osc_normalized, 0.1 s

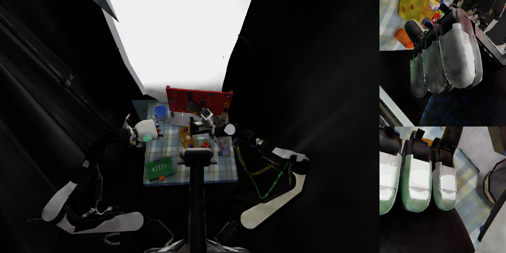R 514 -16 180, 92 10 -37, 31 -74 59, 58, tips 48 120 71, 59 42 84, 27 85 -5, 45 78 -12, 57 81 -32. L 371 213 181, -23 -18 -96, 39 -92 8, 61, tips 35 -116 75, 39 -32 84, 18 -76 6, 34 -76 -8, 48 -75 -21. Camera -30 3 1076, 47 2 -88, 1 -100 -1

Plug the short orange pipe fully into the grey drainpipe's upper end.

[-0.033, -0.051, 0.003, 0.002, 0.005, 0.002, -0.32, 0.000, 0.000, 0.000, 0.000, 0.000, 0.000, 0.000, 0.000, 0.000, 0.000, 0.000, 0.000, 0.000, 0.000, 0.000, -0.018, -0.078, -0.013, 0.026, -0.044, -0.005, -0.38, 0.000, 0.000, 0.000, 0.000, 0.000, 0.000, 0.000, 0.000, 0.000, 0.000, 0.000, 0.000, 0.000, 0.000, 0.000]
